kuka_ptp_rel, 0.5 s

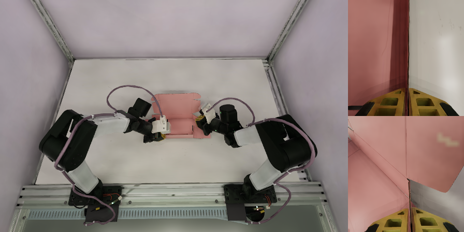R joints 18 95 25 35 -26 -14, 323 -119 42, 55 66 -52, 74 -67 -7, 1. L joints -31 100 47 -13 36 50, 246 40 29, -2 -67 -74, -100 1 3, 1. Camera -112 -3 852, 49 -1 -87, -1 -100 0

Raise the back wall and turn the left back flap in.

R: PTP_REL {A1 0.09, A2 7.44, A3 -4.12, A4 17.93, A5 -0.54, A6 -4.23}
R: GRIP(0.0)
L: PTP_REL {A1 -0.11, A2 0.00, A3 -0.16, A4 0.20, A5 -0.10, A6 -0.12}
L: GRIP(0.0)
